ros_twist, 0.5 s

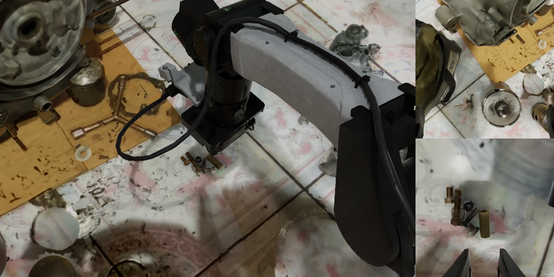R 373 -83 64, 0 0 -100, 66 -75 0, 24. L 275 316 299, 44 -4 -90, -2 -100 3, 98. Camera -9 -5 714, 51 -8 -85, -4 -100 7

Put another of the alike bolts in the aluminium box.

right_twist: {linear: {x: 0.005, y: 0.031, z: -0.010}, angular: {x: 0.01, y: -0.01, z: 0.06}}
right_gripper: {position: 0.023}
left_twist: {linear: {x: 0.000, y: 0.000, z: 0.000}, angular: {x: 0.00, y: 0.00, z: 0.00}}
left_gripper: {position: 0.098}
